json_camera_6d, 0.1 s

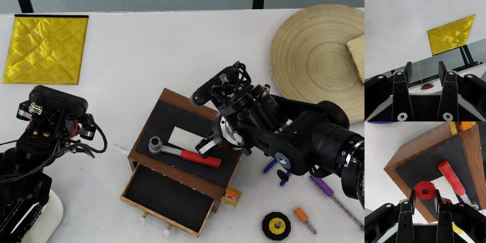R 69 24 1043, -16 11 98, -78 59 -20, 33. L -221 -29 1044, -1 -36 93, -94 -31 -13, 45. Camera 1175, 0 -33 -94
{"right": {"position": [0.069, 0.024, 1.043], "rotation": [0.603, 0.797, 0.008, -0.781, 0.593, -0.197], "gripper": 0.033}, "left": {"position": [-0.221, -0.029, 1.044], "rotation": [-0.330, 0.882, 0.335, -0.944, -0.305, -0.127], "gripper": 0.045}}

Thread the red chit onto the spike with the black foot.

{"right": {"position": [0.096, 0.042, 1.037], "rotation": [0.699, 0.715, 0.031, -0.692, 0.686, -0.224], "gripper": 0.000}, "left": {"position": [-0.221, -0.029, 1.044], "rotation": [-0.331, 0.882, 0.335, -0.944, -0.306, -0.126], "gripper": 0.046}}
